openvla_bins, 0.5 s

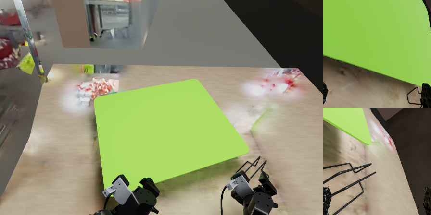R 333 264 861, 31 -48 82, 62 -55 -56, 93. L -68 277 785, 11 -18 98, 65 -73 -21, 94. Camera 906, 4 -77 -64

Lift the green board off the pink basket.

128 134 132 122 128 77 255 166 135 147 153 131 87 255
